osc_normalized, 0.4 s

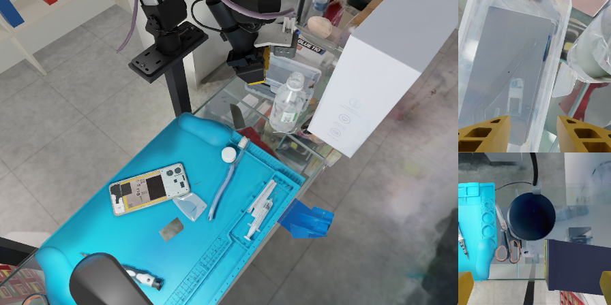R 276 -355 313, 50 0 -86, -1 -100 0, 94. L 262 353 74, 44 23 -87, 47 -88 1, 35. Camera 493 -36 560, -29 35 -89, 76 65 1

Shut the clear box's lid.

[0.000, 0.000, 0.000, 0.000, 0.000, 0.000, -1.00, 0.003, -0.003, -0.053, -0.010, -0.002, -0.005, 0.28]
